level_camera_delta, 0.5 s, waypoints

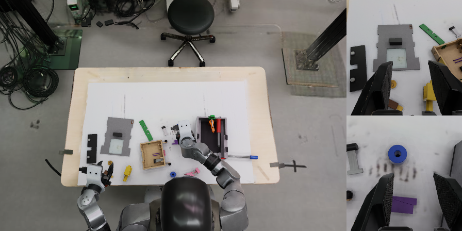R 56 1066 267, -7 79 60, 98 -5 18, 42. L -247 941 110, 16 54 82, 98 -4 -17, 39. Camera 1115, 1 95 31, 100 -1 0

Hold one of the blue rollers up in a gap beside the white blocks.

R484499505503500503501 L497504493497499501501
